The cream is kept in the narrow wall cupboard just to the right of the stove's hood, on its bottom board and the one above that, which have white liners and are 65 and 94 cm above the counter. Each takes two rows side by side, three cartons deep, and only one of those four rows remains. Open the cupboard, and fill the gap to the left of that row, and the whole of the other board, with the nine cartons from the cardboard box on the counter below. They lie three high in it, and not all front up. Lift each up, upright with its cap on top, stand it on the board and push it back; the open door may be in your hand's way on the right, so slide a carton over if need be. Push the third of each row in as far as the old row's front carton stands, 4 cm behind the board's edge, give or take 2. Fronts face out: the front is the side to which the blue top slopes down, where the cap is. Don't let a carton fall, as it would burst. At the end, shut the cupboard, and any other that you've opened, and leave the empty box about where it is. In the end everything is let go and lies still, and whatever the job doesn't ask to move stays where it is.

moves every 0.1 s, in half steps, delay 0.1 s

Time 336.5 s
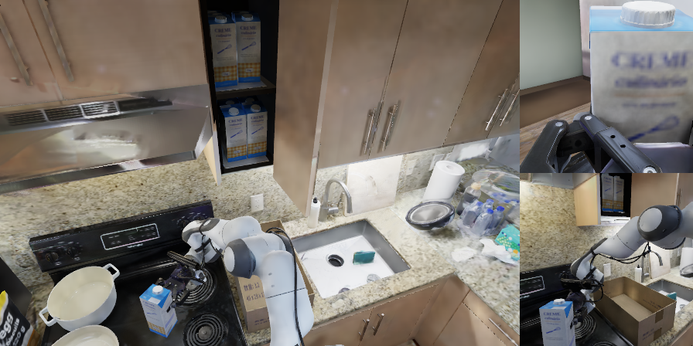C535 R408743393460495408408500540068e501669393

R539356489483532507490
R547342491485534504490
R554332491485540504490
R540356489487532504490
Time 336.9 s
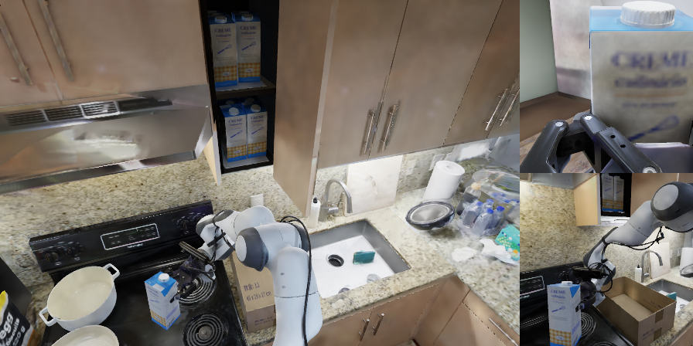C535 R413727395445488417417501555068e510654388

R551346490487536504490
R557338490487540504490
R545364490488532503490
R555354489490536503490
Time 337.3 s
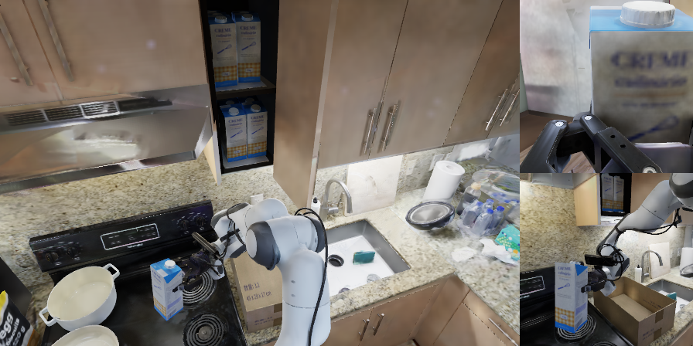C535 R420712396431483429428504569068e518639378

R561340487490540501490
R548362487490532503490
R560348483490536501490
R568336483488540501490
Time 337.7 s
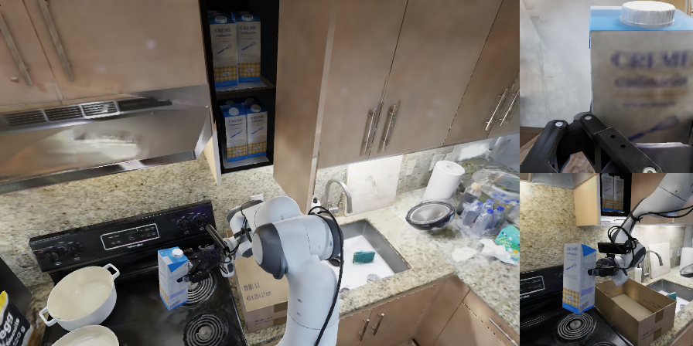C535 R426699397419483443442506581068e522626362

R553358483488530501490
R564348482490534501490
R569340485491540498490
R556364486492532502490
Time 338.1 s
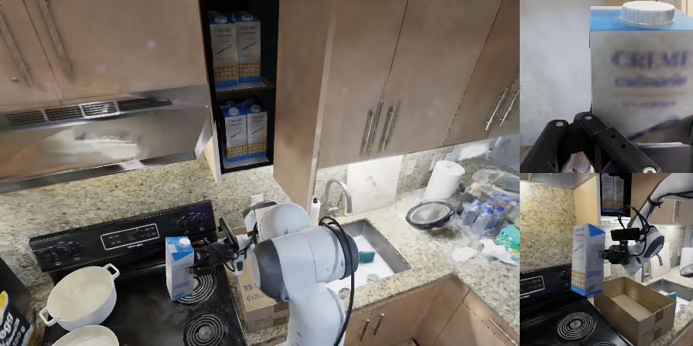C535 R434685398410483461459510591067e521617340

R564354484494536500490
R569342487494540500490
R554366487494530502490
R562356491498536499490
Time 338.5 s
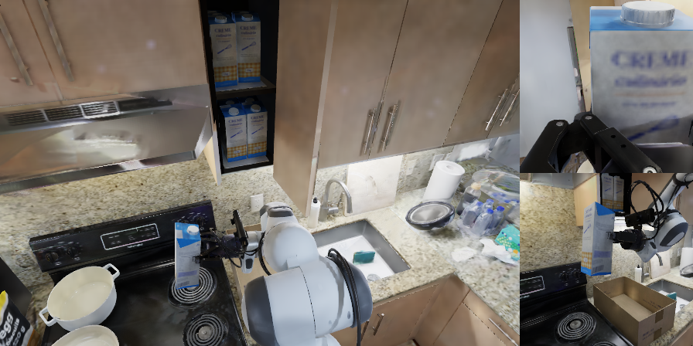C535 R442671399404485478477511597067e518615316

R568350506497538497490
R579336524498544494490
R561362518498532499490
R561356526499532498490
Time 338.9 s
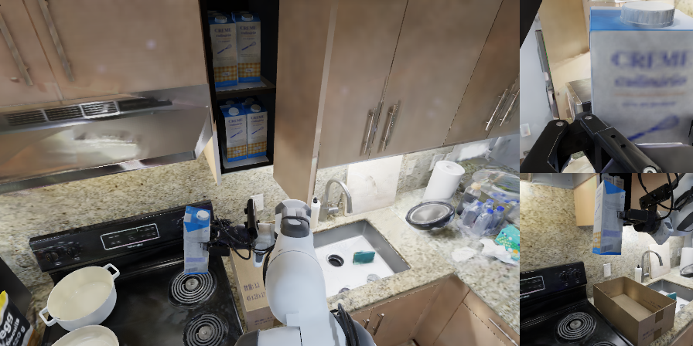C535 R452656402401490496495511599067e515620295

R562354537499534498490
R569340555499538498490
R554360543498530501490
R553350548498530501490
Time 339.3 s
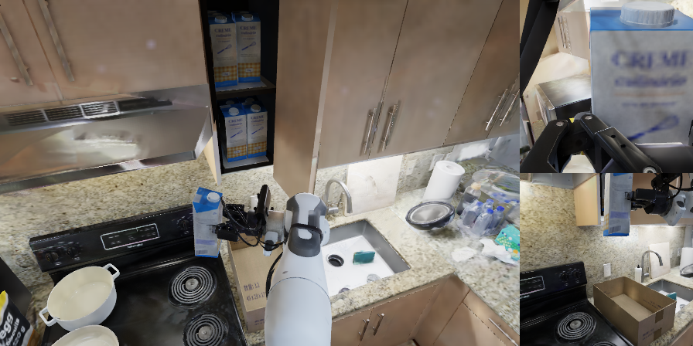C535 R461643408401494513512509599067e512625283

R550342554498532499490
R538366546498524501490
R541352551500528500490
R541344559499532498490
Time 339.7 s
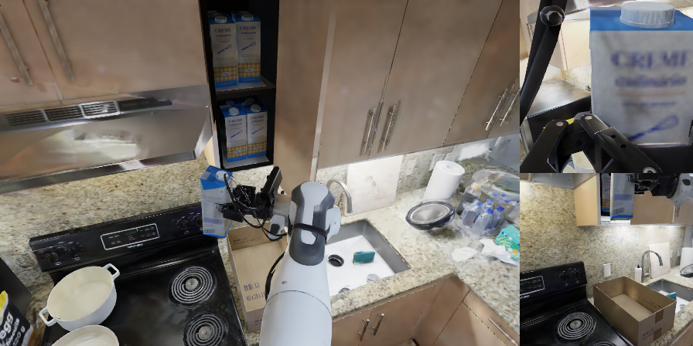C535 R466630415403497526526507596067e510627279

R534368549498526501490
R533354553498528499490
R532346564497532497490
R523370554498526499490
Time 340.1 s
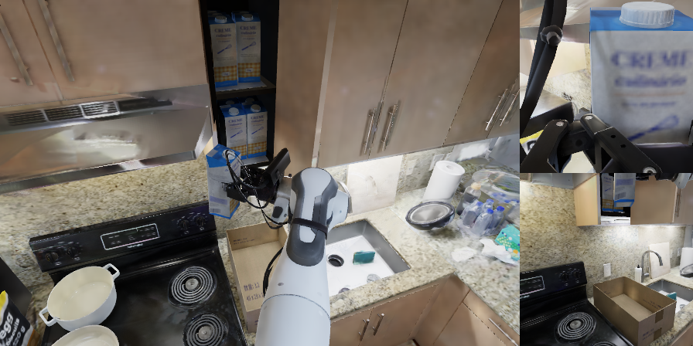C535 R472616423408499540540506592067e508628279

R523356560499528498490
R526348572499532498490
R522372563498526501490
R524360572498528501490
